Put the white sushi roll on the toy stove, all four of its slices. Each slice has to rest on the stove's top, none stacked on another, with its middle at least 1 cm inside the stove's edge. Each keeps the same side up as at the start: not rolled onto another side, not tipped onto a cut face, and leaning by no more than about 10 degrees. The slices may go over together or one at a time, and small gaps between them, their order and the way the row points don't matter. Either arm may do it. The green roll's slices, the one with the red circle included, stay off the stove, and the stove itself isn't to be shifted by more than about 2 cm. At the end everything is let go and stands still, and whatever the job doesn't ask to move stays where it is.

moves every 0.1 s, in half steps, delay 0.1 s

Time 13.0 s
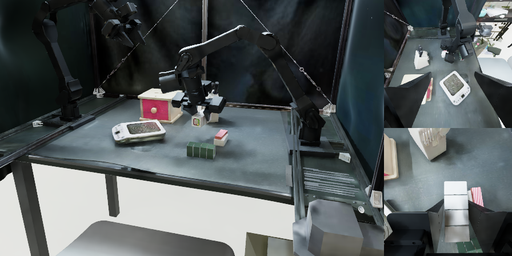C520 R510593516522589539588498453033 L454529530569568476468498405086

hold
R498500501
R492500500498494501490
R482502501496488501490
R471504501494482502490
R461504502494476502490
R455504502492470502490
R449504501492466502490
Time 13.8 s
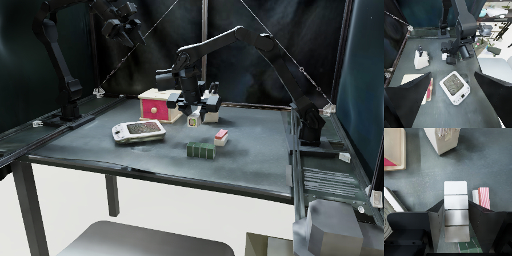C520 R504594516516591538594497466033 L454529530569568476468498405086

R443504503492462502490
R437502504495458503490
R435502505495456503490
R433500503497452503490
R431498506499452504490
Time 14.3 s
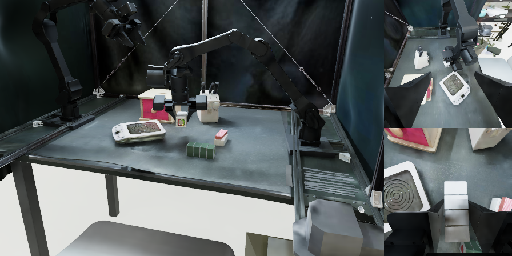C520 R489595517501593536600498501032 L454529530569568476468498405086

R432496508501452504490
R432496508503452503490
R434496507503452505490
R436492507505452505490
R440492508507456504490
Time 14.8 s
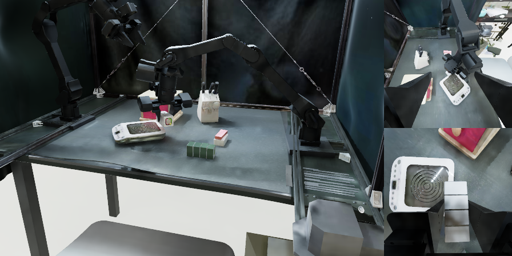C520 R472595519483593533591502542032 L454529530569568476468498405086

R446490508510458506490
R452490507510462506490
R456492505509468504490
R465492507509472504490
R472492505509478504490
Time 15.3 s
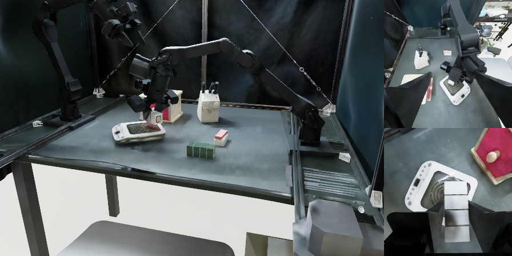C520 R460593520469590532572501569032 L454529530569568476468498405086

R478494504507484502490
R486494502502490501490
R494498502
hold
hold
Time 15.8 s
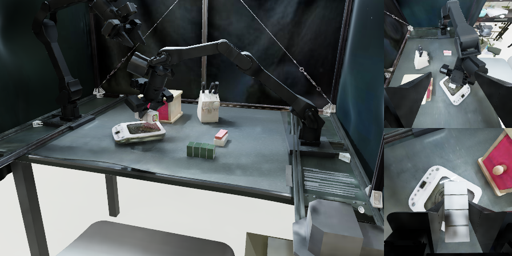C520 R456592521464588531565499576032 L454529530569568476468498405086

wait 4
R498508501
R497516503
R497522505
R497524503
R497522503
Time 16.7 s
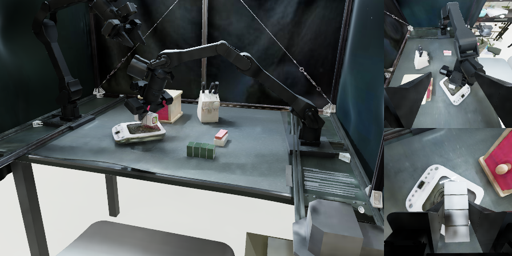C520 R455595522464588531565499576032 L454529530569568476468498405086

R497522503
R497516503
R498512501
R500506500
R500504500
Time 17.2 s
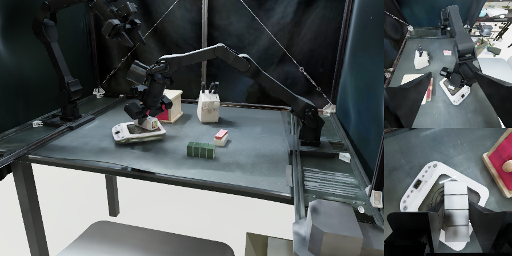C520 R455599522464588531565499576032 L454529530569568476468498405086

R502502499502500499527
R500502500500500500527
R500500500500500500519
hold
R503492497500500500528
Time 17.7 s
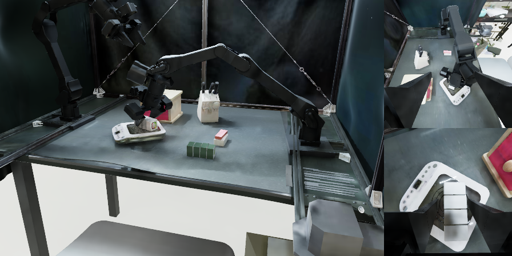C520 R455600522464588531565499576058 L454529530569568476468498405086

R507482496500500500528
R508476492500500500515
R508474492
R508474492
R509472494
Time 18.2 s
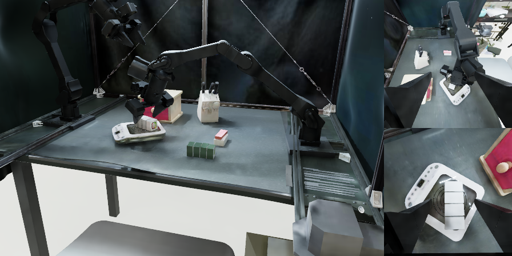C520 R456595521464588531564499577086 L454529530569568476468498405086

R508470492
R509472494
R509472494
R509478494
R507482494
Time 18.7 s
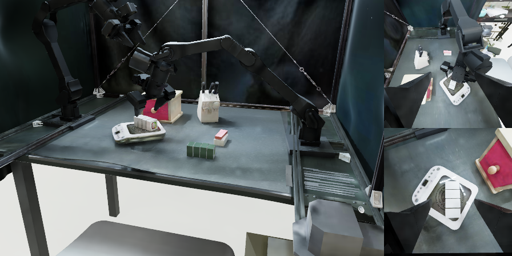C520 R458588519464588531564499577086 L454529530569568476468498405086

R505482495
R503490497
R500496500
hold
hold
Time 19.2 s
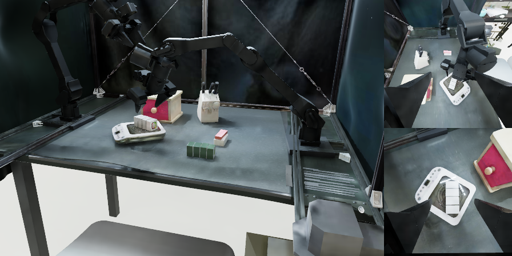C520 R459585518464588531564499577086 L454529530569568476468498405086

hold
hold
hold
hold
hold
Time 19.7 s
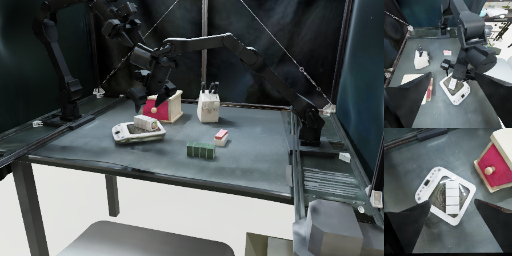C520 R459585518464588531564499577086 L454529530569568476468498405086

hold
hold
hold
hold
hold
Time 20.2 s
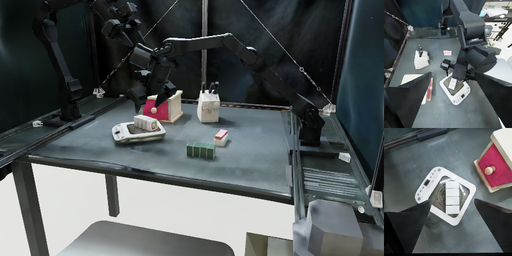C520 R459585518464588531564499577086 L454529530569568476468498405086

done
